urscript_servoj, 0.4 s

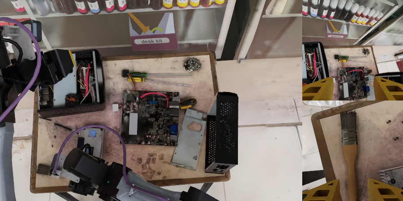R joints 65 109 67 -10 -8 -10, 176 206 51, 13 60 -79, 98 -21 0, 26. L joints 10 88 100 -58 34 -11, 393 204 339, 67 -45 -59, -10 -85 52, 41. Camera 55 -9 1053, 33 1 -95, 4 -100 0
servoj([1.1410, 1.9037, 1.1614, -0.1831, -0.1363, -0.1726]) # right
rq_move(182) # right
servoj([0.1664, 1.5317, 1.7540, -1.0148, 0.5926, -0.1939]) # left
rq_move(142) # left

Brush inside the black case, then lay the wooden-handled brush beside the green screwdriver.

servoj([1.1502, 1.9167, 1.1835, -0.1664, -0.1582, -0.1859]) # right
rq_move(184) # right
servoj([0.1575, 1.5415, 1.7852, -1.0024, 0.6164, -0.1983]) # left
rq_move(145) # left
